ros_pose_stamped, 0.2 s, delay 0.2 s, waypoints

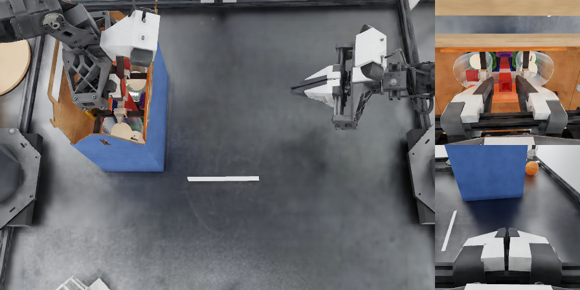R 144 -139 120, 12 91 -40, 99 -14 0, 0. L 130 178 170, 0 -14 -99, -100 1 0, 33. Camera -173 -7 781, 30 2 -95, 0 -100 -2
right_pose: {position: {x: 0.1436, y: -0.1392, z: 0.1195}, orientation: {x: -0.631, y: -0.548, z: -0.412, w: 0.362}}
right_gripper: {position: 0.0000}
left_pose: {position: {x: 0.1297, y: 0.1776, z: 0.1705}, orientation: {x: 0.702, y: -0.708, z: 0.051, w: 0.050}}
left_gripper: {position: 0.0334}

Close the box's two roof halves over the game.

right_pose: {position: {x: 0.1434, y: -0.1396, z: 0.1194}, orientation: {x: -0.633, y: -0.546, z: -0.414, w: 0.361}}
left_pose: {position: {x: 0.1289, y: 0.1782, z: 0.1762}, orientation: {x: 0.701, y: -0.710, z: 0.050, w: 0.047}}
left_gripper: {position: 0.0346}
